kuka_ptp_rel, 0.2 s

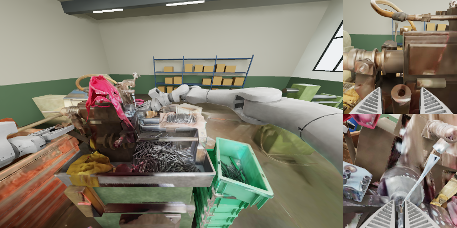R joints 43 -16 -100 -59 63 5 38, 671 255 92, 17 91 -38, 91 0 42, 12. L joints 103 33 -70 -125 -62 28 -21, 462 576 77, 98 0 -17, 0 -100 1, 58. Base. Camera 57 24 359, 89 1 -45, 1 -100 0

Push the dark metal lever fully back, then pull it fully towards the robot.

R: GRIP(12.8)
L: PTP_REL {A1 0.00, A2 0.01, A3 0.04, A4 0.06, A5 0.06, A6 -0.03, A7 0.00}
L: GRIP(56.9)
